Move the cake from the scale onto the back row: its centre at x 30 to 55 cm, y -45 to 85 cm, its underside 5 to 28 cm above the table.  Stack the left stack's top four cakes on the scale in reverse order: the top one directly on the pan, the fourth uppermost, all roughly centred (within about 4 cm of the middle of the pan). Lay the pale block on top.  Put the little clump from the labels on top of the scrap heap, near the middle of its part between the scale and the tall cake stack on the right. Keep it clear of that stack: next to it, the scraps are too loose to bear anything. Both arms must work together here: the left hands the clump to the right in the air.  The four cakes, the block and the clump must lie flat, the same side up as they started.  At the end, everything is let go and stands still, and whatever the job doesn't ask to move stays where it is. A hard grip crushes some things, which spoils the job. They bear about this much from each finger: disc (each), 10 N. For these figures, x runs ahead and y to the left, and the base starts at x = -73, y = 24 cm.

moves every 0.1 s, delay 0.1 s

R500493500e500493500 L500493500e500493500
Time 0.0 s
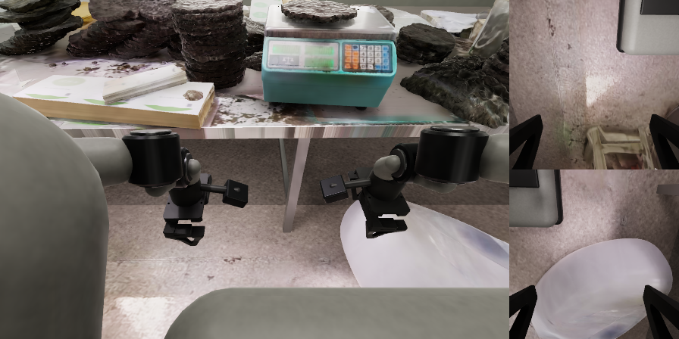C546 R556617322499600504498496600089e613531267 L469619320501600499499499400089e413531268

R500486500e500486500 L501486499e500486500
R500481501e500482501 L500482499e500481501
R500481501e501481502 L500483498e499481502
R500484499e502483503 L500485498e498483503
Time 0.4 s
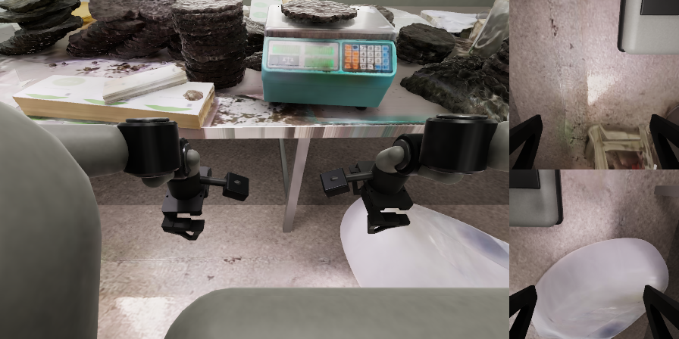C546 R556612322498600504498496600089e613527267 L470613321501600500499500400089e414527267

R501491500e503489505 L499491499e496489505
R502498499e505495507 L499498497e495495507
R502501498e505497507 L499502496e495497508
R502501498e505498508 L500502495e495498508
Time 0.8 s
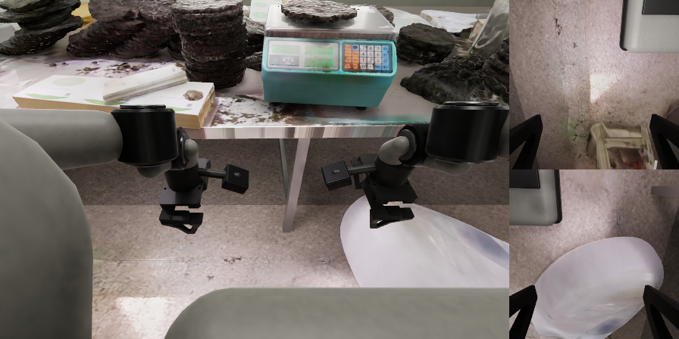C546 R556608323498600505497495600089e612524266 L470610322501600502499502400089e415524266

R501501498e505498508 L500503495e495498508
R501501498e505498508 L500502496e495498508
Re505498508 L500502496e495498508
Re505498508 Le495498508
Re505498509 Le495498509
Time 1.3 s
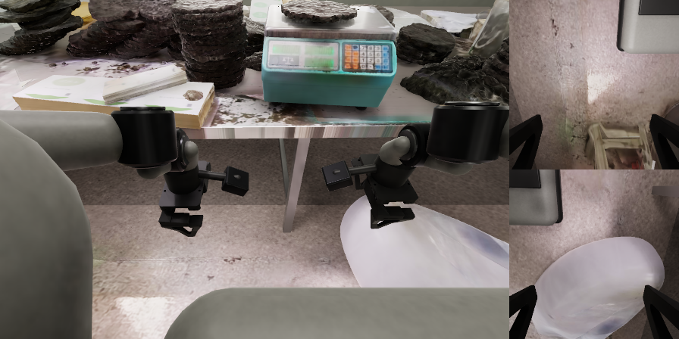C546 R556608323498600505497495600089e612524265 L470610320501600500499500400089e415524266

Re505498509 Le495498509
Re505498509 Le495498509
Re505499509 Le495498509
Re505499509 Le495498509
Re505498509 Le495499509
R500493501e500493500 L500493500e500493500
R500486501e500487500 L500486501e500486500
R500481502e501482501 L500481502e500481501
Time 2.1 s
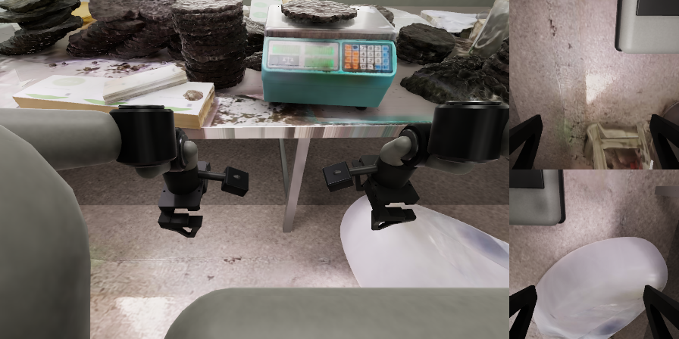C546 R556607322498600503497496600089e612523265 L470609320501600499499499400089e415522265

R501481502e502481503 L499480503e498481503
R501482501e503480506 L500481501e496480506
R501488501e505486508 L499489501e495486509
R501493501e505490510 L499494500e494490510
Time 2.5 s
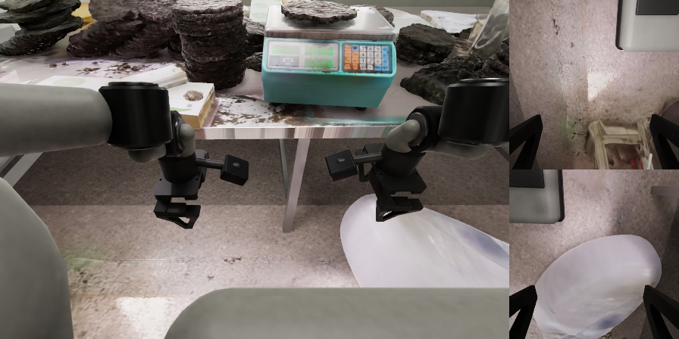C546 R556601322498600504497496600089e611518263 L470603320501600500499500400089e416517264

R500490500e505487509 L499491501e494487510
R500492500e505489510 L499492501e495489510
R500493501e505490509 L500492502e495490509
R499489502e504488509 L500489502e495488509
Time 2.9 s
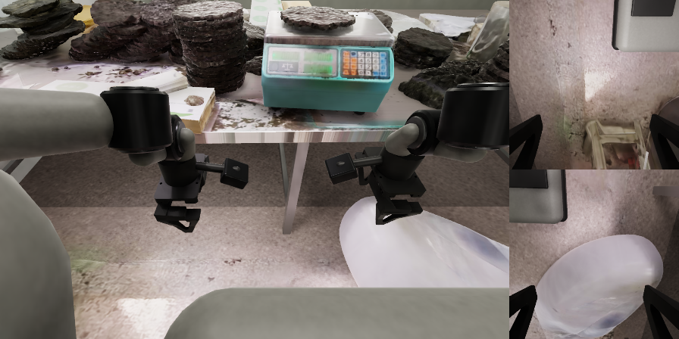C546 R558600322498600503495497600089e614516265 L472602318502600498501498400089e419516261

R499491502e504489509 L500491502e495490509
R500493502e505491509 L499493503e495491509
Re506495510 Le494494511
Re506495511 Le494495511
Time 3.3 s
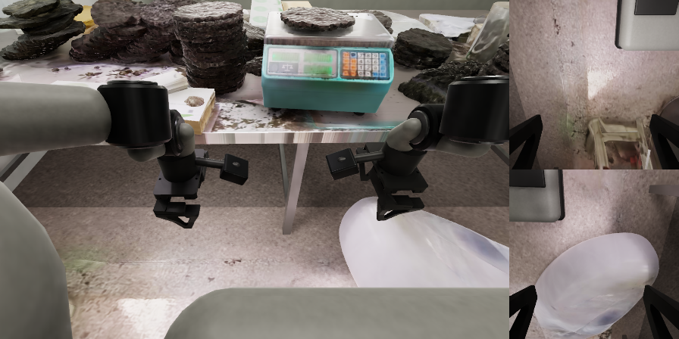C546 R558598323499600505495495600089e614515264 L472600319501600500501500400089e419515261

Re506495511 Le494495511
Re506495511 Le494495511
Re506495511 Le494495511
Re506495511 Le494495511
Re506495511 Le494495511
Re506495511 Le494495511
Re506495511 Le494495511
Re506495511 Le494495511
Re506495511 Le494495511
Re506495511 Le494495511
Re506495511 Le494495511
Re506495511 Le494495511
Re506495511 Le494495511
Re506495511 Le494495511
Re506495511 Le494495511
R500498500e506494511 Le494495511
R500498500e505494511 Le494495511
R500498501e506495511 Le494495511
R500498502e506495511 Le494495511
Re506495511 Le494495511
Re506495511 Le494495511
Re506495511 Le494495511
Re506495511 Le494495511
Re506495511 Le494495511
Re506495511 Le494495511
Re506495511 Le494495511
Re506495511 Le494495511
R500492500e500492500 L500492500e500492500
R500485500e500485500 L500485500e500485500
R499479501e501479501 L500480501e499480501
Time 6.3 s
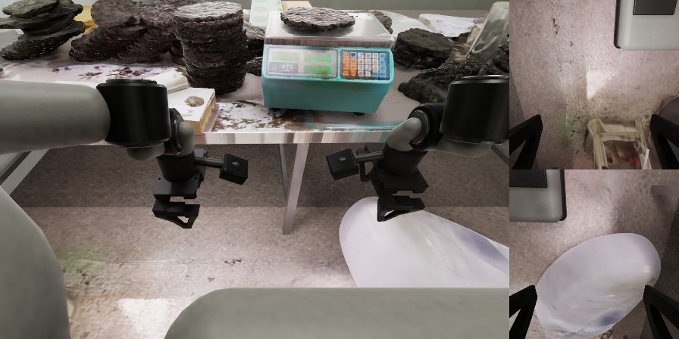C546 R558597323498600504495496600089e614514264 L472599319501600499501499400089e420514260

R501480500e502478504 L500480501e498478504
R501479499e503476504 L500479500e497476505
R501479500e503476506 L500478500e497475506
R501485500e504481506 L501485500e496482507
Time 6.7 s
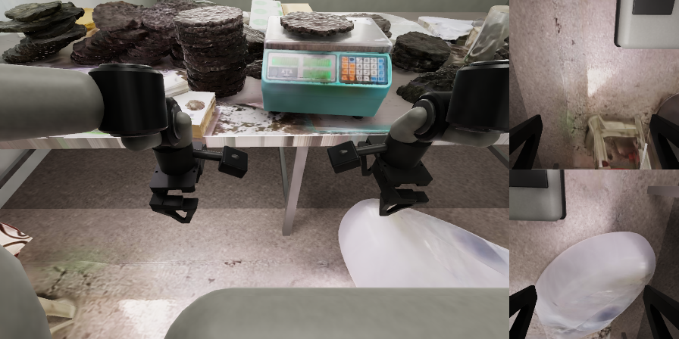C545 R558590325498600504495496600089e614507266 L472592321501600499502499400089e421507261

R501484500e503481505 L501484501e497481506
R501482501e503480505 L500482502e497480506
R501479502e503477506 L500479502e496477506
R501485500e504481507 L501485500e496482508
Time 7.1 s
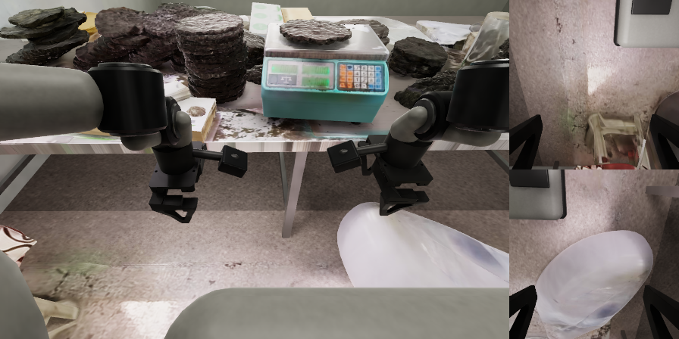C546 R556590328498600504494496600089e612508269 L470592324501600499503499400089e419507263

R501484500e503481506 L500483501e496481507
R500482501e503480505 L501481503e497480506
R500478502e503476505 L501478502e497476505
R500477502e503475505 L501477502e497475506
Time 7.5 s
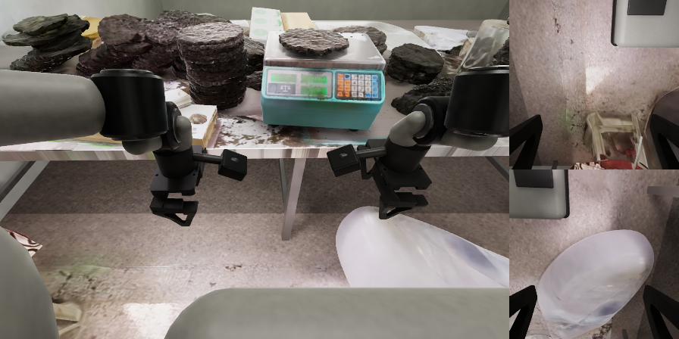C546 R555593322498600504496496600089e610511261 L469595319501600499500499400089e417510261

R501485500e503482506 L501485499e496482507
R500484501e503481505 L501484500e497481506
R500482502e503480505 L501482501e497481506
R501479502e503477505 L501479502e497477506
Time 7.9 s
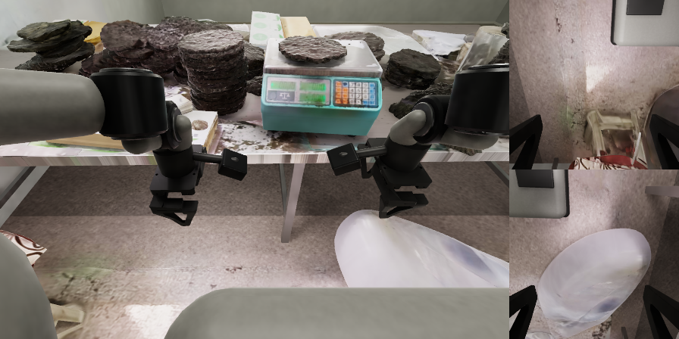C546 R558595323498600504496496600089e613512264 L472597320501600499501499400089e420512261

R501485500e504482506 L501486500e496482508
R500484500e503481506 L501483502e497481506
R500482501e503480505 L501482502e497480506
R500479501e503477506 L500478503e496477507
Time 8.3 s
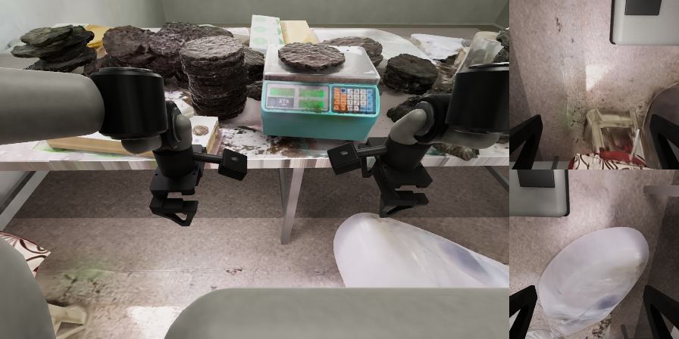C545 R555588325498600504496496600089e610505265 L468590322501600499501499400089e417504263

R500485500e504481507 L501485500e496482508
R500483501e503481506 L501484500e496481507
R500482502e503480505 L501481502e497480506
R500482501e503480505 L501481502e497480506
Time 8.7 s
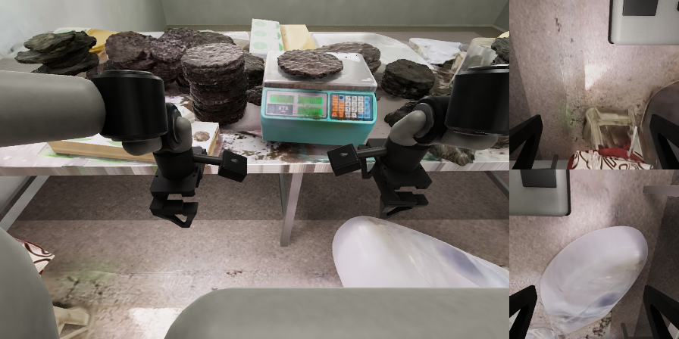C545 R554591324498600503496497600089e609508264 L468593320501600498501498400089e416507262

R500488502e503487505 L501487503e497486506
R500495499e503492506 L501495499e497492506
R499497500e502495504 L501496502e498495505
R499498501e502496504 L501498502e498497505
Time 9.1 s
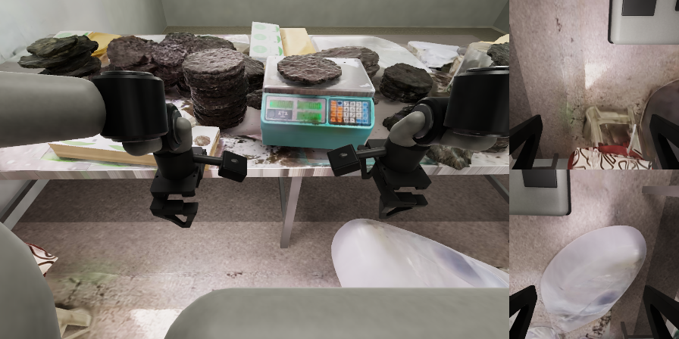C546 R554591324498600503496497600089e609507264 L467593320502600498501498400089e415507262

Re502497504 L501498502e498497505
L501498502e498497505
L500498502e497497505
L500498502
R500498501 L501498501e498497504
R500498501 L501498501e498497504
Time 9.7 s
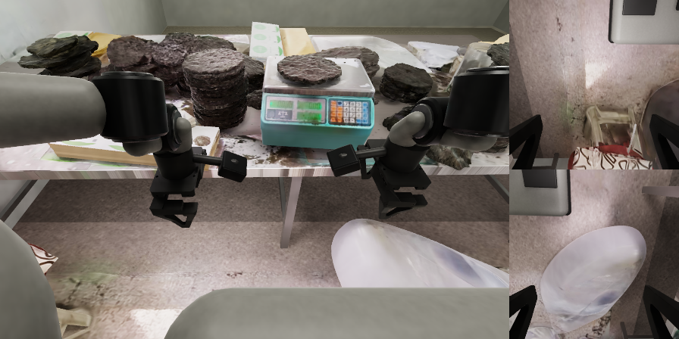C546 R554591324498600503496497600089e609507264 L467593320501600498501498400089e415507262

Re502497504 L501498500e498497504
Re502497504 L501498500
Re502497504 L500498500e498497504
Re502497504 L500498500e498497504
Re502497504 L500498500e498497504
Re502497504 Le498497504
Re502497504 Le498497504
Re502497504 Le498497504
R500492500e500492500 L500491500e500491500
R500485500e500485500 L500484500e500485500
R500480500e501479501 L499480500e499480501
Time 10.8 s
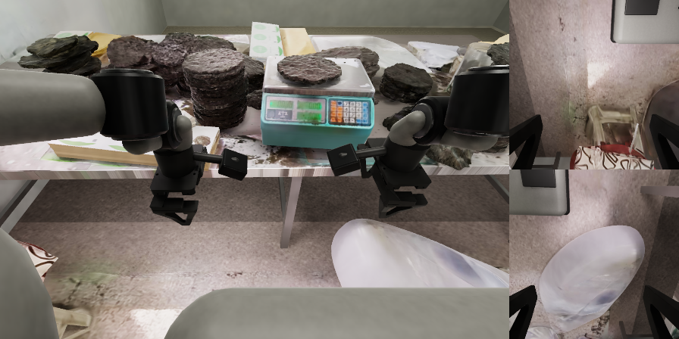C546 R553589324498600504496496600089e608506263 L468591321501600501500501400089e415506262

R501480500e502478504 L499483496e498478504
R502479499e503475505 L499482496e497476506
R501479498e504475506 L499481498e497475507
R501486498e504481507 L499487497e496481508
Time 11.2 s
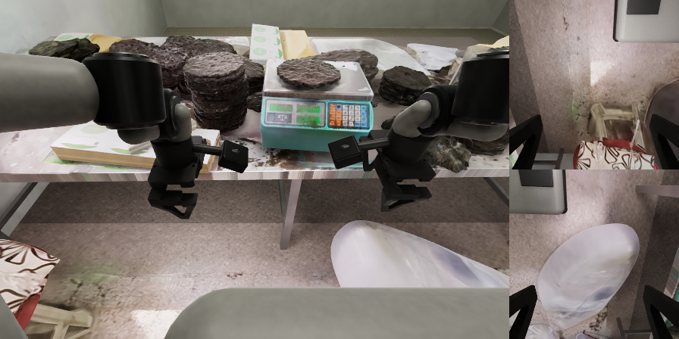C546 R557592325499600506496494600089e611510263 L471593322501600501500501400089e419509261

R501485498e504481506 L499486498e496481506
R501483499e503480505 L500484498e497480506
R500479499e503476505 L499480499e497476505
R501478499e503475505 L499478500e497476506
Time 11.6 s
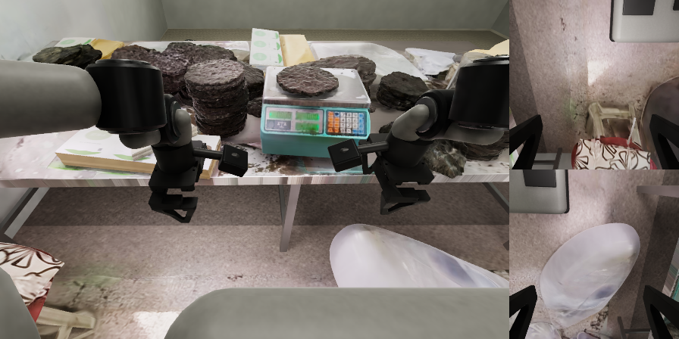C547 R557587320499600505498495600089e611505257 L471589318501600501499501400089e419505258

R501479498e503475506 L499481498e496475507
R501479498e503476505 L499480499e497476506
R500485499e502483504 L499485500e498483504
R500493499e502491504 L500493499e498491504
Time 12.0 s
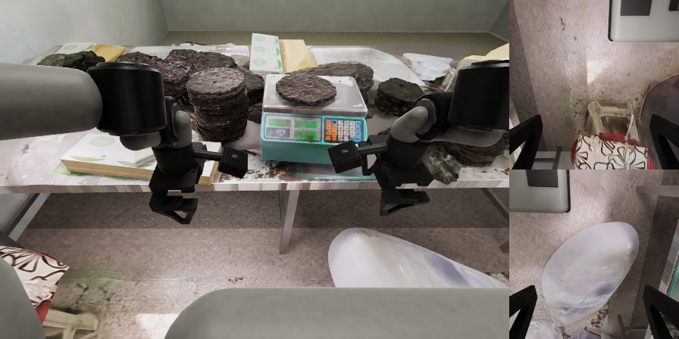C546 R555590323499600505496495600089e610508261 L469592319501600500500500400089e417507260

R500498498e503495505 Le497495506
R500500497e503496505 L500500498e497496506
R500500497e503496505 L500501498e497496506
R500500497e503496505 L500501498e497496506
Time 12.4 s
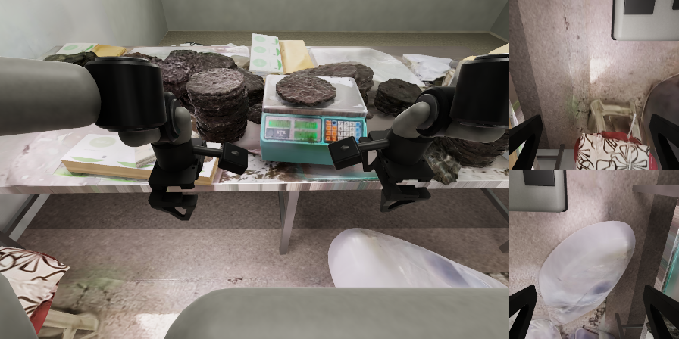C546 R556591322499600506496494600089e610509260 L470593318501600501500501400089e418509257

R501500498e503496505 L500501498e497496506
R501500498e503496505 L499500498e497496506
Re503496505 Le496496505
Re503496505 Le497496506
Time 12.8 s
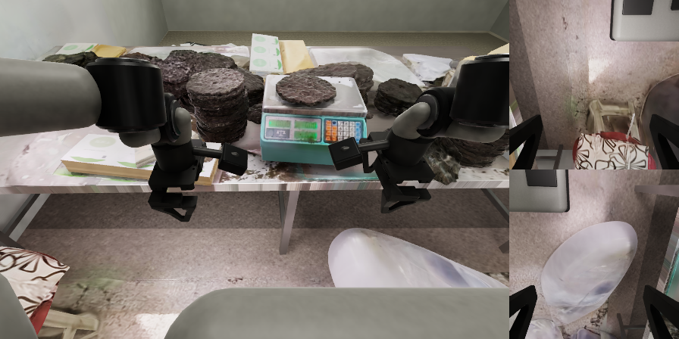C546 R556592321499600505496495600089e610509260 L470593318501600500501500400089e418509257

Re503496505 Le497496506
Re503496505 Le497496506
Re503496505 Le497496506
Re503496505 Le497496506
Re503496506 Le497496506
Re503496505 Le497496506
Re503496505 Le497496506
Re503496505 Le497496506
B505500501
R500498500 B510500503
B515499505
B518499505
B519499506
B519499507
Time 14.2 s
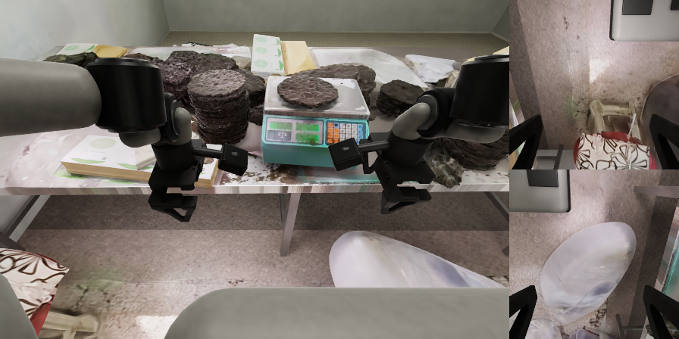C546 R555592325498600504496496600089e610509264 L469593322501600500501500400089e418509261

B519499507
B519498507
B519498507
B519498507
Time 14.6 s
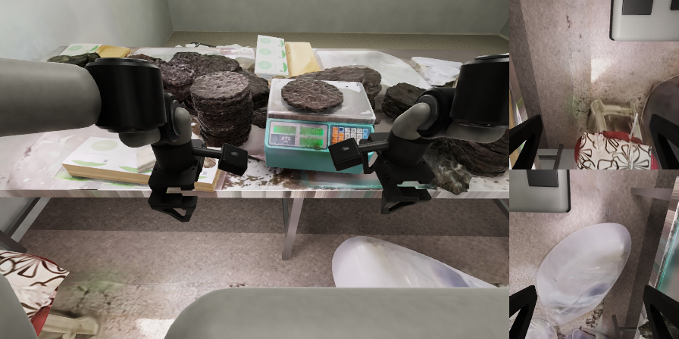C546 R558591325498600504495496600089e613508264 L472592321501600500501500400089e421508261

B519498506
B519499506
B519499506
B519499507
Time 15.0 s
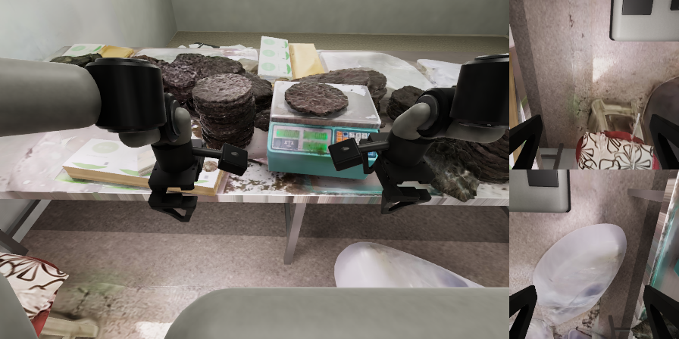C545 R557588326498600504496496600089e611506264 L471590323501600500500500400089e419505263

B519498507
B519498507
B519498507
B519499506
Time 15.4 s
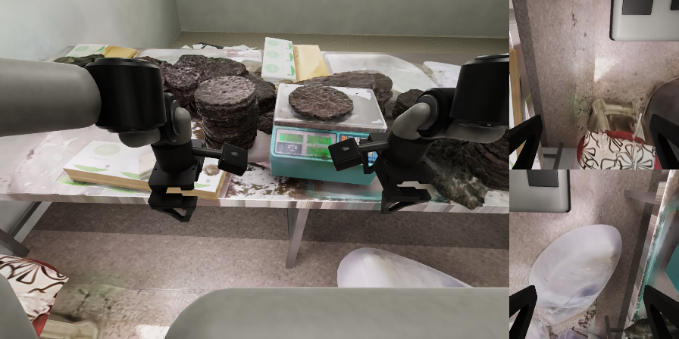C545 R556592327498600504496496600089e611509266 L470593324501600500501500400089e419509263

B519499506
B519499507
B519499507
B519499507
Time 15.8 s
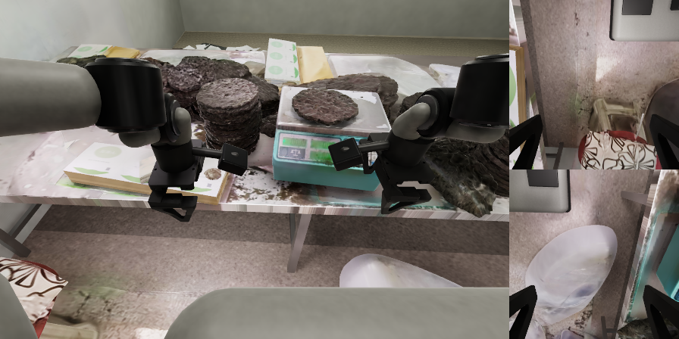C546 R556593325498600504495496600089e611511264 L469595320501600500502500400089e419511260

B520499507
B520499506
B520499506
B519499507
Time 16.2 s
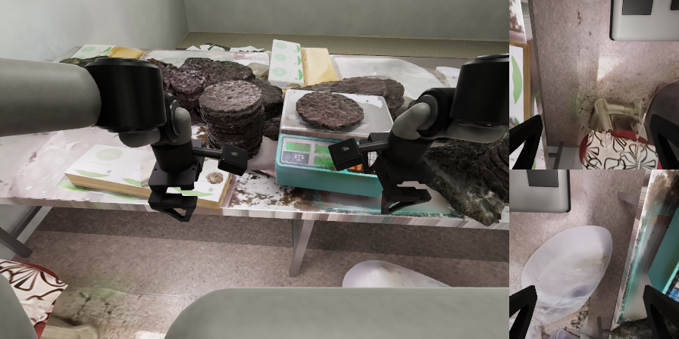C546 R556592325498600504495496600089e611510264 L470594321501600500502500400089e419509260

B519499507
B519499507
B519499507
B519500506
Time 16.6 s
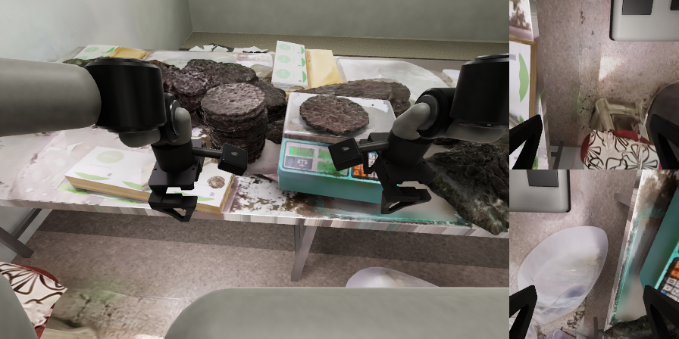C546 R558593325498600504495496600089e612510263 L471594321501600500501500400089e420510260

B519500506
B519500507
B519500507
B519499507
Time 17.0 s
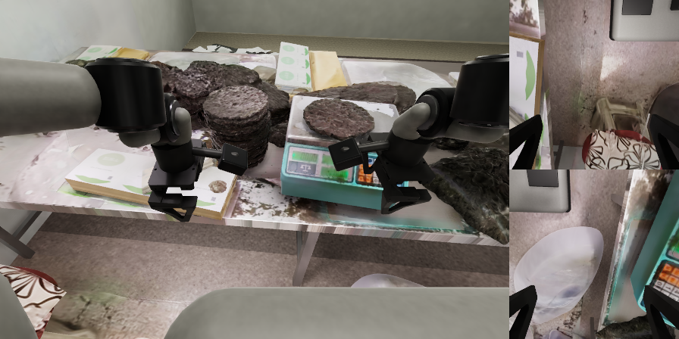C546 R555592325498600504496496600089e610510264 L469594321501600500501500400089e418509261

B519499507
B520499506
B520500506
B520500507
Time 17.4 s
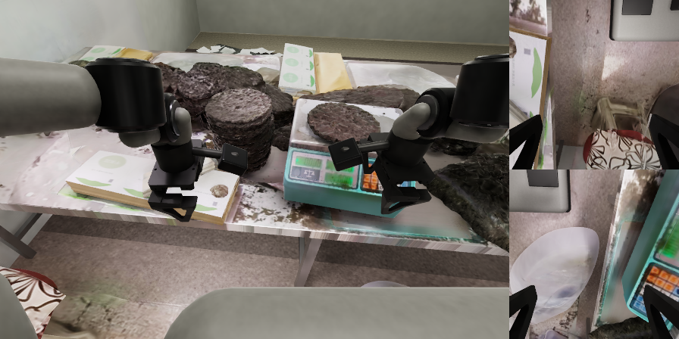C546 R558591326498600504496496600089e613508265 L472593323501600500501500400089e421508262

B519500507
B519500507
B519500507
B519500506
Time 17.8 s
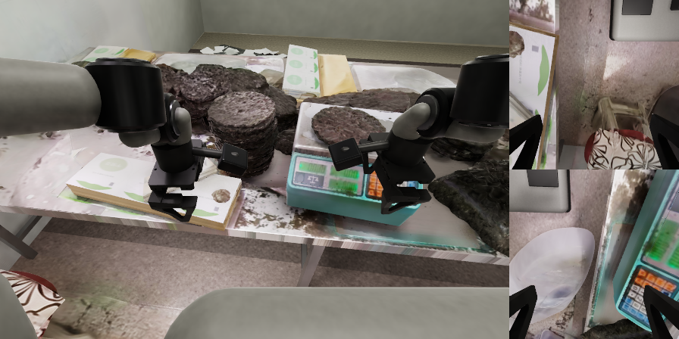C546 R557589325498600504495496600089e612507264 L470591321501600500502500400089e420506260

B519499506
B519499507
B519499507
B520500507
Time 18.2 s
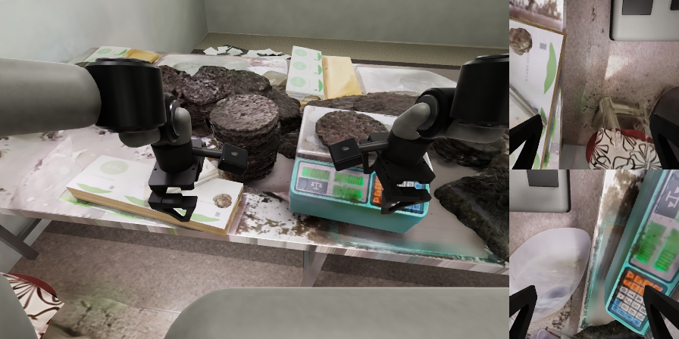C546 R558589322498600504495496600089e613506261 L472590319501600500501500400089e421506258

B520500506
B520500506
B519500506
B519499507
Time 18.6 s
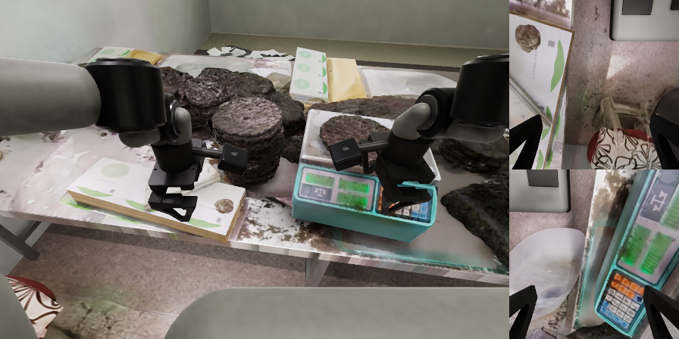C546 R561590323498600504496496600089e615507261 L475592320501600500500500400089e423507260

B519499507
B519499507
B519500507
B519500506
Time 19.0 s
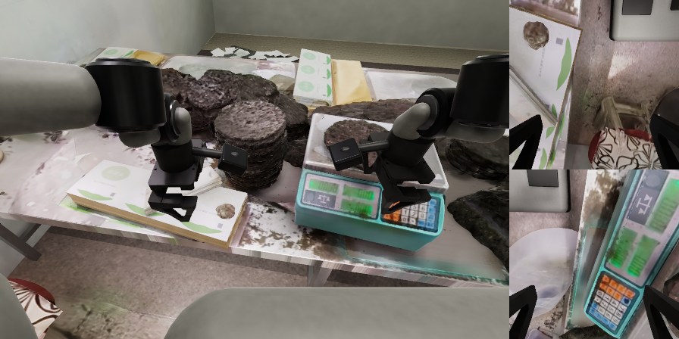C546 R556589326498600504495496600089e611506265 L470591322501600500501500400089e419506262

B519500506
B515500505
B510500503
B505500501
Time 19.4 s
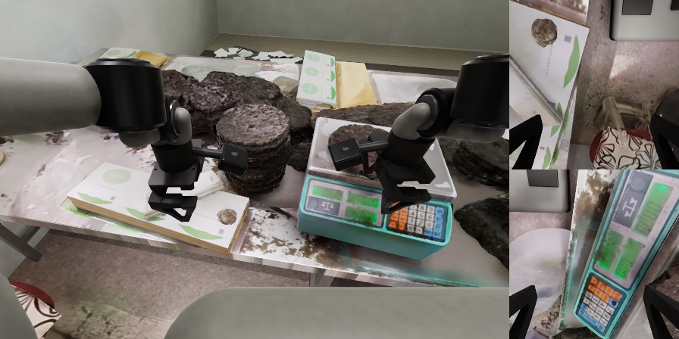C546 R554588324498600504496496600089e609505263 L468590321501600500501500400089e417505261

hold
hold
hold
R504494515505504499478 L502504509501506500500
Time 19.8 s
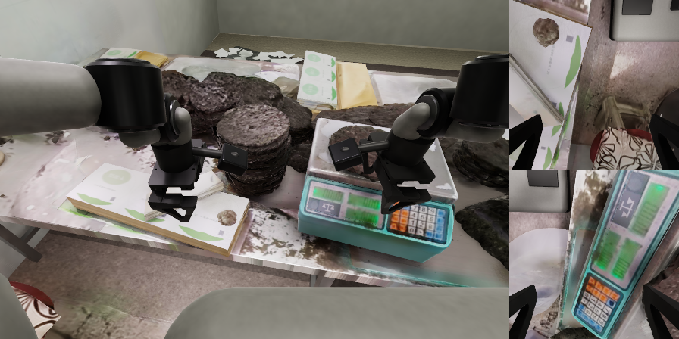C546 R554588324498600504496496600089e609505263 L468590321501600500501500400089e417505261

R508489529511508498478 L504509517503512500500
R509489531512508498488 L503510516503511500500
R506490528511507499479 L504512513502511500500
R508489532512509498478e494497511 L505513517502513500500
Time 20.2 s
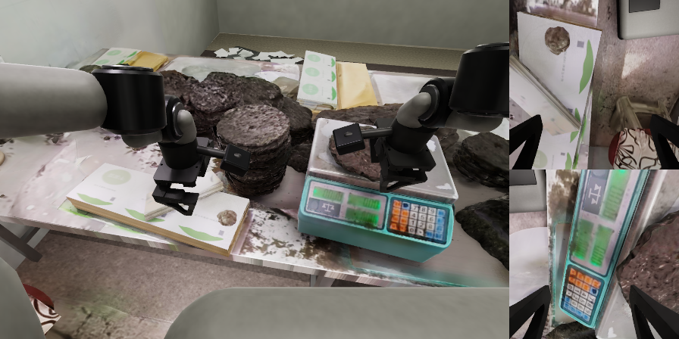C547 R561591332501599515505485599062e612512264 L473599326502600503487504401089e421513263

R508489531511508498487e494496511 L504511515502511500500e505500512
R506488530511507498479 L505511514502511500500e505500511
R505488530512507498479 L505508517503512500500
R506488530512507498488 L505506520504511499500
